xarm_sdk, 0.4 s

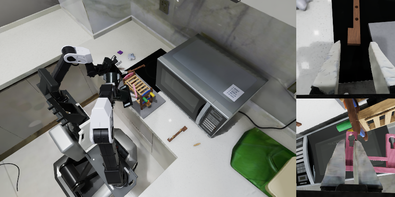R 315 -94 194, 65 -10 -75, 44 86 27, 15. L 460 210 40, 86 -14 -50, -16 -99 0, 38. Camera 37 -514 989, 35 39 -85, 74 -67 0
right.set_servo_cartesian([315.0, -94.1, 194.4, 160.3, 37.3, 140.8])
right.set_gripper_position(125)
left.set_servo_cartesian([460.3, 210.0, 40.1, 179.7, -60.2, -8.9])
left.set_gripper_position(319)

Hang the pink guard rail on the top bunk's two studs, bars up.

right.set_servo_cartesian([329.0, -11.3, 158.1, 179.1, 40.4, 176.0])
right.set_gripper_position(0)
left.set_servo_cartesian([460.5, 209.9, 40.3, 179.7, -60.2, -8.8])
left.set_gripper_position(320)
